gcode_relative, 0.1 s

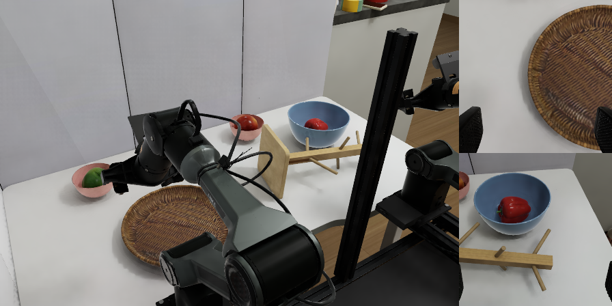R 101 -338 293, 86 -13 -49, -14 -99 2, 100. L 165 330 252, 57 10 -82, -3 -99 -14, 77. Camera -439 485 733, 72 -41 -56, -50 -87 0

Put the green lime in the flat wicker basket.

T2 G91 G1 X19.4 Y1.1 Z-1.8 A0.6 B2.6 C-1.7 S75.8
